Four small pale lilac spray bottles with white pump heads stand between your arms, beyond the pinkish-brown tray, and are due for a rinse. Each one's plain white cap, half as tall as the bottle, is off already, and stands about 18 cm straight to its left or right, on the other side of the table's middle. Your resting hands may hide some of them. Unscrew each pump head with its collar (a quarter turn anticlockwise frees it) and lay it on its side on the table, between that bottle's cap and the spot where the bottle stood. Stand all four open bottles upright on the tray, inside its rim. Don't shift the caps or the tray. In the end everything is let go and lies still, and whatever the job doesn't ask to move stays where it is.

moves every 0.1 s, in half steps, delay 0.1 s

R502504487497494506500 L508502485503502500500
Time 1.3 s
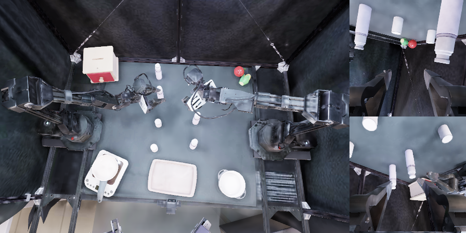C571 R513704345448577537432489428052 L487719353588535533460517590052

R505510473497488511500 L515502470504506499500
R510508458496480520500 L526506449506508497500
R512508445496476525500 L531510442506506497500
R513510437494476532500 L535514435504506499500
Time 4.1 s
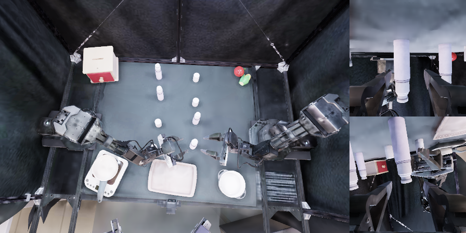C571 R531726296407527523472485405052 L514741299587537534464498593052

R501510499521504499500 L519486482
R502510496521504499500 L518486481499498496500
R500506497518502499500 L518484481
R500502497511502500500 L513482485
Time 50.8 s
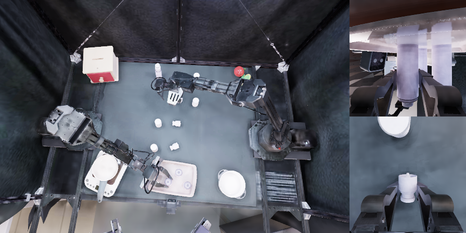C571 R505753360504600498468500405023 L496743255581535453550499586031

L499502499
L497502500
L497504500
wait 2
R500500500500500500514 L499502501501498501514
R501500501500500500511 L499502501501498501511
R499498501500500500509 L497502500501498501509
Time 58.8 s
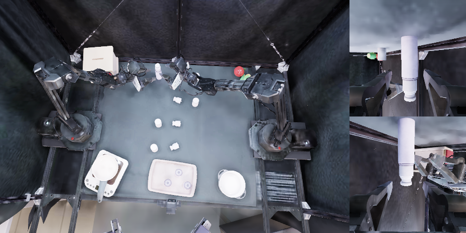C571 R485727393418524551447500415050 L472740394583536542455500589050

R452514533 L553520525
R446514533 L561522520
R465508521 L545514508
R483502508 L524506500
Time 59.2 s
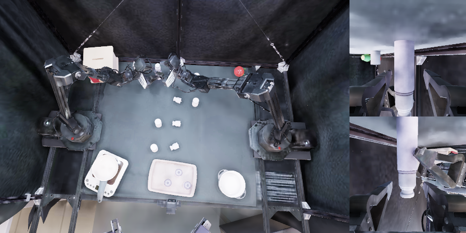C571 R477730398418524552447499415050 L480744399583536543454501589050

R494498500 L512500495
R496498498 L509498492
R497498497 L507498490
R497496497501500501493 L507498490
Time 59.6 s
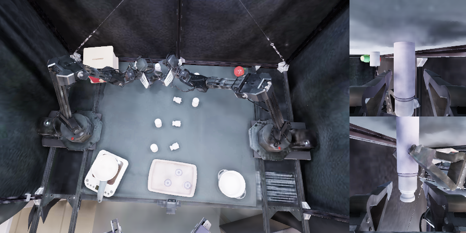C571 R476730399418524552447500415050 L480744399583536543454501589050

R497498497501500501493 L507498490
R497496497501500501490 L506498495503502500494
R499500499500500500493 L504498499503500500494
hold
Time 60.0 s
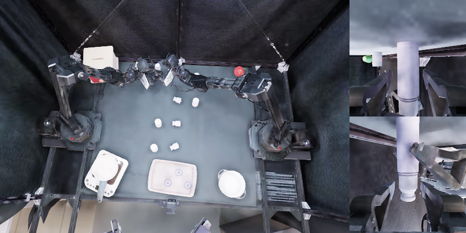C571 R476730399418524552446499416039 L481744398583536542455499589046

hold
hold
hold
R500500500500500500462 L500498500500500500460
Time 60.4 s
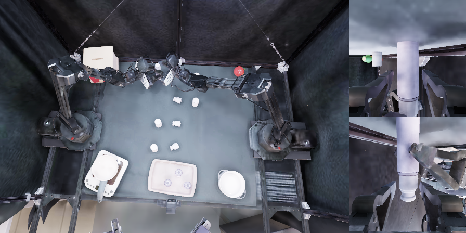C571 R476730399418524552446499416039 L481744398583536542455499589045

R499500499500500500462 L499500499500500500460
R497500497500500500476 L499500499500500500469
R500502500500500500478 L499500499500500500470
R500502500500500500478 L501500499500500500470
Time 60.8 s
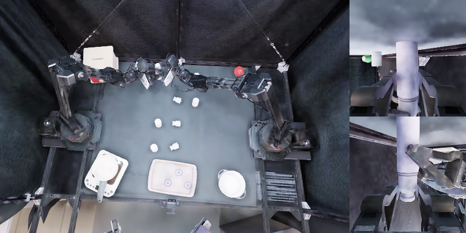C571 R476730399418524552446499416023 L481744399583536542455499589031

R499500499500498500478
R499492496500484500490 L500492494500516500490
R498484491500470500490 L500484492500530500490
R499478487503460500490 L500476489501540499490
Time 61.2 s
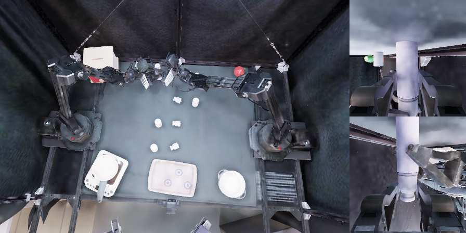C571 R476730398414524545453497412023 L481744397586537535462500592031

R499470484507456499490 L502468487504544499490
R501466480507454499490 L502466485504546499490
R501466477507452499490 L504466480504546499490
R501466475506452500490 L502464476504546499490
